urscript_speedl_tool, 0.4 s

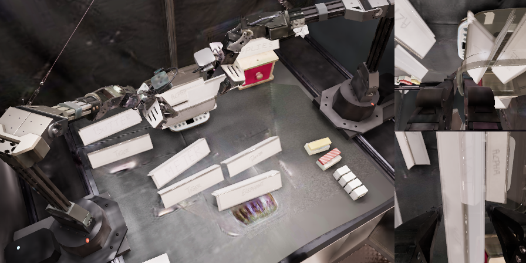R 51 756 691, -37 93 -5, -46 -14 88, 61. L -73 809 627, 66 70 28, -40 1 92, 3. Camera 928, 0 82 57, 100 0 0

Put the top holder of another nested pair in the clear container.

speedl(in_tool([0.040, 0.113, -0.002, -0.10, 0.01, 0.00]), a=5) # right
rq_move(172) # right
speedl(in_tool([0.000, 0.000, 0.000, 0.00, 0.00, 0.00]), a=5) # left
rq_move(255) # left
